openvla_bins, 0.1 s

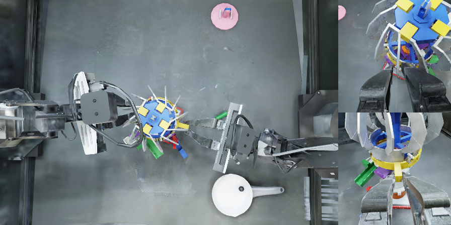R 42 34 546, -93 -23 28, 26 -96 7, 10. L -86 -4 507, 72 -8 69, 17 98 -6, 9. Camera 721, 0 -6 -100

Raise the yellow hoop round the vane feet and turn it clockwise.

128 129 129 128 128 131 0 128 128 128 128 128 128 35
